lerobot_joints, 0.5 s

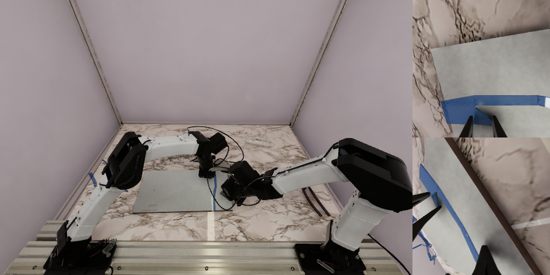R joints 56 99 42 5 0 96, 224 -72 22, 36 52 -78, -52 -58 -63, 0. L joints -55 139 117 -55 -1 42, 312 -20 26, 16 -18 -97, -98 9 -18, 21. Camera -160 7 647, 77 -1 -64, 0 -100 2
{"right_j1.pos": 56.5, "right_j2.pos": 99.0, "right_j3.pos": 42.4, "right_j4.pos": 5.4, "right_j5.pos": 0.2, "right_j6.pos": 96.3, "right_grip.pos": 0, "left_j1.pos": -54.6, "left_j2.pos": 138.9, "left_j3.pos": 117.2, "left_j4.pos": -55.3, "left_j5.pos": -1.0, "left_j6.pos": 42.3, "left_grip.pos": 22}

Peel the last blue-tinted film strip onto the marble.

{"right_j1.pos": 56.4, "right_j2.pos": 100.8, "right_j3.pos": 41.7, "right_j4.pos": 2.1, "right_j5.pos": 0.2, "right_j6.pos": 96.4, "right_grip.pos": 0, "left_j1.pos": -54.5, "left_j2.pos": 137.8, "left_j3.pos": 117.3, "left_j4.pos": -54.7, "left_j5.pos": -1.6, "left_j6.pos": 42.6, "left_grip.pos": 16}
